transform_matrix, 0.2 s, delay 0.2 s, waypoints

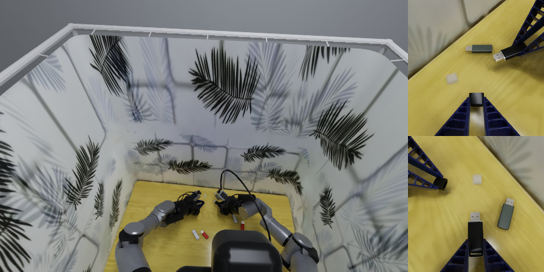R 519 -22 40, 43 55 -72, 81 -58 3, 18. L 526 83 38, 51 -67 -54, -81 -59 -4, 17. Camera -49 74 1251, 68 1 -73, 3 -100 2
right matrix: 0.401 0.811 0.425 0.519 0.593 -0.584 0.555 -0.022 0.698 0.030 -0.715 0.040; gripper: 0.018
left matrix: 0.296 -0.809 0.508 0.526 -0.459 -0.586 -0.667 0.083 0.838 -0.036 -0.545 0.038; gripper: 0.017

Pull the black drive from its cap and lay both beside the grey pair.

right matrix: 0.477 0.727 0.494 0.524 0.509 -0.687 0.519 -0.025 0.717 0.004 -0.697 0.027; gripper: 0.000
left matrix: 0.387 -0.725 0.571 0.531 -0.409 -0.689 -0.598 0.073 0.827 -0.002 -0.563 0.027; gripper: 0.000
